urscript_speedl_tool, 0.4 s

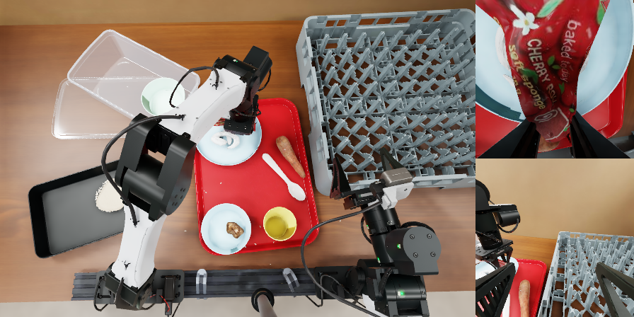R 244 567 180, -20 -1 98, 98 -2 20, 94. L 18 732 323, 9 100 1, 22 -3 97, 32. Camera 789, 0 95 30, 100 0 0

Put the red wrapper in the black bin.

speedl(in_tool([0.000, 0.000, 0.000, 0.00, 0.00, 0.00]), a=5) # right
rq_move(0) # right
speedl(in_tool([0.103, -0.072, -0.153, 0.13, 0.02, 0.40]), a=5) # left
rq_move(176) # left
